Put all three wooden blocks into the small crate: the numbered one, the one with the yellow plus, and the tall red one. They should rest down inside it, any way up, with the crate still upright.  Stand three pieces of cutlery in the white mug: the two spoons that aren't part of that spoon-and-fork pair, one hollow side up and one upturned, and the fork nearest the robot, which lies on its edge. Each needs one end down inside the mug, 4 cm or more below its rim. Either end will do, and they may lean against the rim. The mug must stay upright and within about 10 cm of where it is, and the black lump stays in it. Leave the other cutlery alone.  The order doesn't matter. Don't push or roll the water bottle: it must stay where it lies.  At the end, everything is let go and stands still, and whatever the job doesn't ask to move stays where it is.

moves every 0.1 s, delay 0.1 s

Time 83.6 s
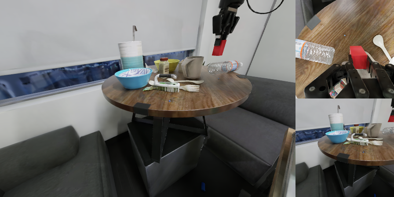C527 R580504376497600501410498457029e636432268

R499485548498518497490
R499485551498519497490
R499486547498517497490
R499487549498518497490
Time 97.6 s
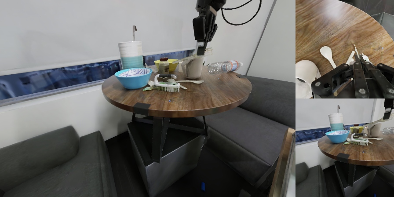C527 R548508345494599484423485438003e638432272

R503465527479523489496
R504465528479523489496
R504465529479522489496
R505465530479522488496
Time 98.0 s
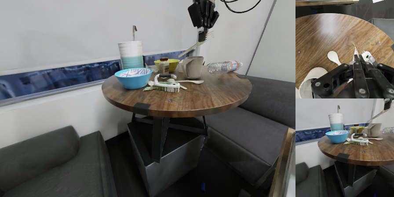C527 R551497352497594466411482458003e630430284

R505466531479522488496
R505466532479523488496
R505466533479523488496
R505466534479522487496
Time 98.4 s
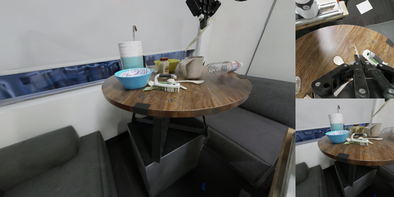C527 R554487359496586449403483480003e624432298

R506466535480522487496
R507471539480522487496
R508475543480521487496
R506499535485516489496
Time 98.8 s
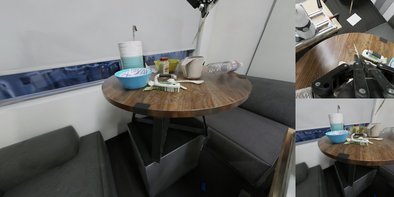C527 R557478368490575434401490503003e619436312

R502522526490510490496
R498531514494506492496
R496537507496504493496
R497541506498504494496
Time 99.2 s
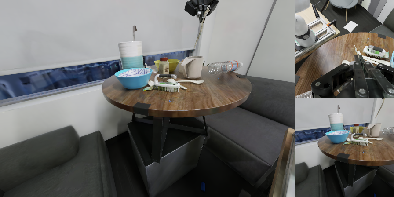C527 R558484375489569429401494510003e617440321

R499533504500503494496
R501535504500502494496
R503535504501501495496
R504532504502500495496
